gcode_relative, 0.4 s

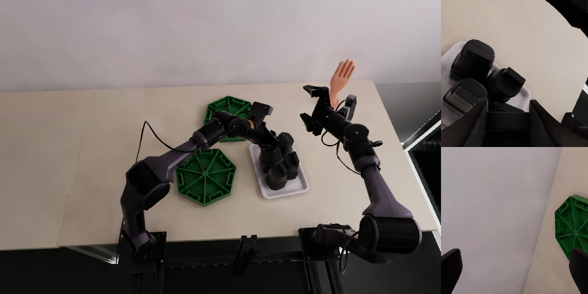R 382 -240 332, 86 36 -35, -34 -8 -94, 97. L 292 -129 260, 20 -69 -69, -70 -59 39, 39. Camera -178 41 1010, 50 0 -86, -1 -100 -1

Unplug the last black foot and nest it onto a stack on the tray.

T1 G91 G1 X0.1 Y-1.0 Z0.6 A-0.1 B-0.2 C-0.3 S97.6
T2 G91 G1 X-21.8 Y-27.3 Z-5.4 A5.1 B-8.9 C-7.4 S27.4
